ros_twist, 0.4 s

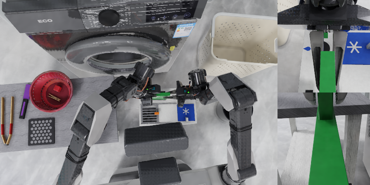R 335 -123 400, 10 85 -52, 99 -12 -1, 5. L 342 -64 471, -4 -51 -86, -99 10 -1, 9. Camera 196 25 1400, 17 -2 -99, -14 -99 0

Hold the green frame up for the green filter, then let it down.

right_twist: {linear: {x: -0.001, y: 0.005, z: 0.002}, angular: {x: 0.00, y: 0.00, z: 0.00}}
right_gripper: {position: 0.030}
left_twist: {linear: {x: 0.000, y: 0.000, z: 0.001}, angular: {x: 0.00, y: 0.00, z: 0.00}}
left_gripper: {position: 0.000}
